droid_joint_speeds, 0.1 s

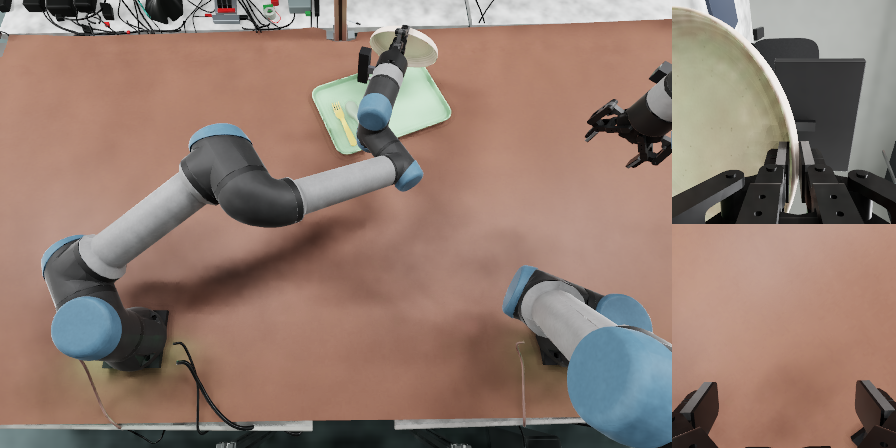R joints -205 -118 116 -90 -89 17, 334 -529 317, 4 1 -100, -66 -75 -3, 85. L joints -239 -18 41 -198 -49 -94, 740 -149 240, 94 -32 -7, 7 -1 100, 7. Camera -102 21 1029, 37 1 -93, -1 -100 -2

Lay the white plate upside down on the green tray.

[0.00, 0.00, 0.00, 0.00, 0.00, 0.00, 0.00, -0.01, 0.41, -0.54, -0.10, 0.05, 0.16, 1.00]
